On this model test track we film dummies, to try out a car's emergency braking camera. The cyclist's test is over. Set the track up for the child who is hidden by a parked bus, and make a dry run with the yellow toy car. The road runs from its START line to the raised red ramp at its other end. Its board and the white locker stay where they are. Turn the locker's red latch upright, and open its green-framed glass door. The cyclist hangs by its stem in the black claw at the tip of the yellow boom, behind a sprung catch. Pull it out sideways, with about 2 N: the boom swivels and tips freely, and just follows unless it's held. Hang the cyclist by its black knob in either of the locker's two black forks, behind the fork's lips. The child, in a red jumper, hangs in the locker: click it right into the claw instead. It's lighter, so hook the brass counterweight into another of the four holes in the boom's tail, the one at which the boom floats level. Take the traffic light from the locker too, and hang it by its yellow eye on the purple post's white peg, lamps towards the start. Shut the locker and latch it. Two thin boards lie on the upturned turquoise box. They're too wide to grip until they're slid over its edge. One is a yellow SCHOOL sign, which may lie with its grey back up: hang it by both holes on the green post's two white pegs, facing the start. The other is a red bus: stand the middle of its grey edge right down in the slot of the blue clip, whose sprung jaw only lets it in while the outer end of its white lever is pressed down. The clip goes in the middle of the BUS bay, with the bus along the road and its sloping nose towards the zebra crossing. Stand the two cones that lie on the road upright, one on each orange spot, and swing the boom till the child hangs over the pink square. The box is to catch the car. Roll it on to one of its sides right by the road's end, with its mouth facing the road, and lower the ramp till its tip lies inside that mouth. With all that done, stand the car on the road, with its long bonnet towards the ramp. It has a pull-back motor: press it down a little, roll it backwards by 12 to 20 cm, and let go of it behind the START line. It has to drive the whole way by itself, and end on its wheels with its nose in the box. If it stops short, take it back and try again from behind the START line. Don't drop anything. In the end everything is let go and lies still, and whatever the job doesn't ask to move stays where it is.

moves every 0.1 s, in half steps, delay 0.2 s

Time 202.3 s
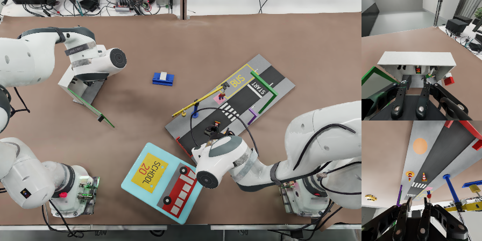C570 R543727324533569565411498546036e607595281 L386722390434570526536500593036e386594295

R470576534494516503500
R473570533494514503500
R478558531496510503500
R481554531497510501500
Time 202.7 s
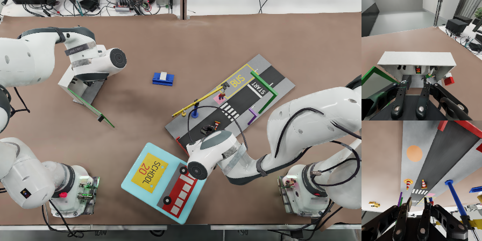C570 R541735325536572559415499553036e600599288 L386722390434570526536500593036e386594295

R482550529497508501500
R484548530497508501500
R484548530497508501500
R486548531497508501500
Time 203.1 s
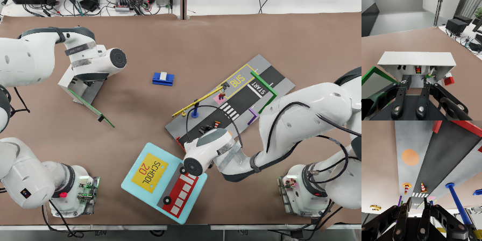C570 R540739326538573557417500555036e597601291 L386722390434570526536500593036e386594295

R486550531497508501500
R486548529499506502500
R487544527
R488538526
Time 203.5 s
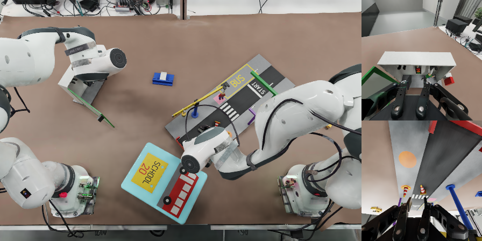C570 R539741327539574555418500557036e595603293 L386722390434570526536500593036e386594295

R488534526
R490532527
R490530527
R493530521
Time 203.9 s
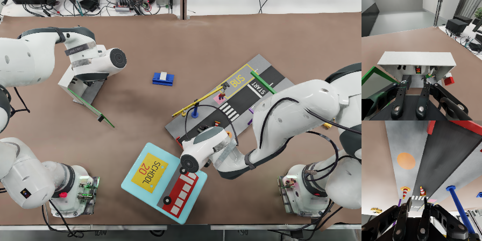C570 R539742327539574555418500558036e594604295 L386722390434570526536500593036e386594295

R496528511
R497518505
R500508500
hold
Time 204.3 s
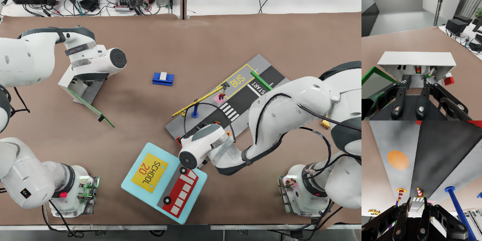C570 R538746330539574554419500559036e592606297 L386722390434570526536500593036e386594295

R501490498
R501490498
R503490499
R503490499
R503490499
R503490499
R504490497
R505492498
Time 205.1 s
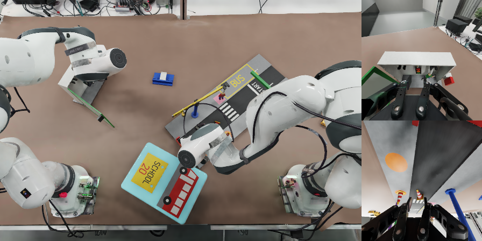C570 R537747330539574554419500559036e591607298 L386722390434570526536500593036e386594295

R508496498
R508498498
R508500498
R505500498
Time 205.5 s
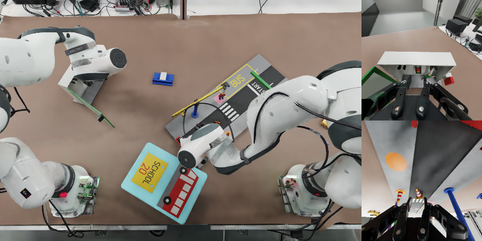C570 R537746330539574555419500559036e592607298 L386722390434570526536500593036e386594295

hold
hold
hold
hold
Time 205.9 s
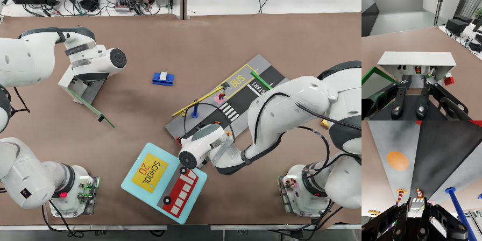C570 R538746330539574555419500558036e592607298 L386722390434570526536500593036e386594295

R508514515
R514526528
R513528530
R515538531
R514542528
R512544525
R507542520
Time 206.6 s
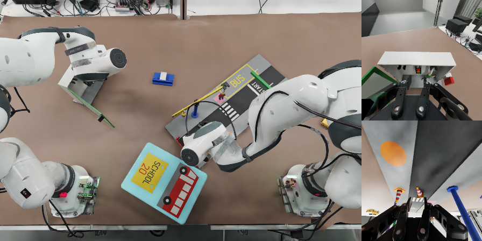C570 R541747334539573556419500558036e592607298 L386722390434570526536500593036e386594295

R505542516
R504542514
R501538510
R501538510
